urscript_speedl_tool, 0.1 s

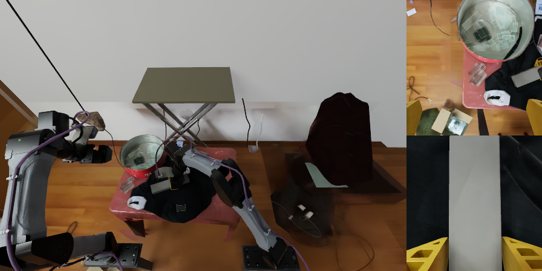R -175 804 394, -45 88 -18, -34 2 94, 43. L -415 531 370, 2 89 46, 100 -2 -2, 93. Camera 830, -1 75 66, 100 2 0

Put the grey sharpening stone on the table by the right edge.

speedl(in_tool([0.068, 0.003, -0.117, -0.02, -0.02, -0.01]), a=5) # right
rq_move(173) # right
speedl(in_tool([0.000, 0.000, 0.000, 0.00, 0.00, 0.00]), a=5) # left
rq_move(0) # left
